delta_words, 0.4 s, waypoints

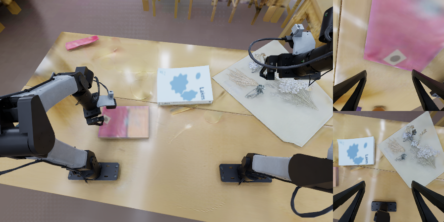R 354 410 345, -2 88 47, 100 2 0, 98. L -321 672 328, -1 100 -2, 36 -2 -93, 98. Camera 730, -1 89 46, 100 1 0

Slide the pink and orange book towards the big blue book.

L left 12 down 4 near 13 tipaway 1 cw 12 open 1
